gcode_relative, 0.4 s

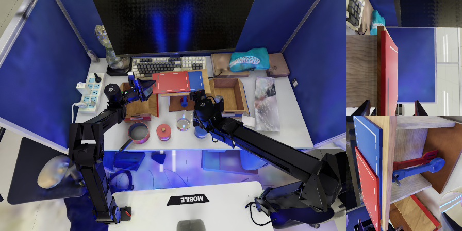R 403 -52 191, 82 20 -54, -53 -12 -84, 88. L 518 114 181, 43 -90 0, -1 0 100, 40. Camera 36 48 833, 44 -2 -90, -7 -100 -2

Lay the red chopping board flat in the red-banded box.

T1 G91 G1 X0.0 Y0.0 Z0.0 A0.0 B0.0 C0.0 S88.8
T2 G91 G1 X0.4 Y0.4 Z-1.5 A0.3 B0.3 C-0.4 S0.0
